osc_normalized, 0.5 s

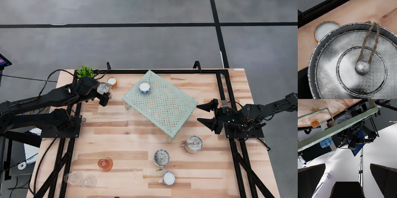R 9 -213 216, 18 98 -5, -88 18 44, 80. L 172 266 123, 57 -40 -72, -59 -81 -1, 75. Camera -255 10 934, 42 1 -91, 0 -100 0

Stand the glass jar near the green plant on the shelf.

[0.000, 0.000, 0.000, 0.000, 0.000, 0.000, -1.00, -0.032, -0.278, 0.457, -0.009, -0.017, -0.044, 0.17]
